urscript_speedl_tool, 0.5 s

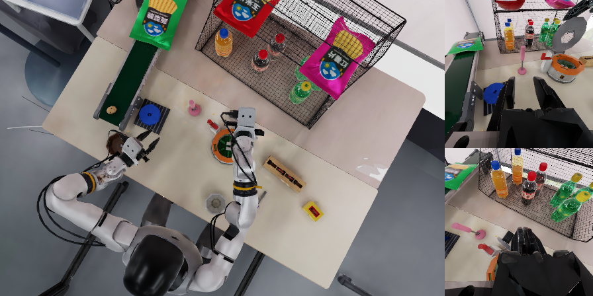R 72 1070 209, 8 66 75, 100 -1 -9, 0. L -222 1116 145, 65 31 69, 72 1 -69, 30. Camera 1268, 0 100 9, 100 0 0

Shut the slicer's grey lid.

speedl(in_tool([-0.064, -0.049, -0.050, 0.01, -0.02, 0.01]), a=5) # right
rq_move(255) # right
speedl(in_tool([0.000, 0.000, 0.000, 0.00, 0.00, 0.00]), a=5) # left
rq_move(161) # left
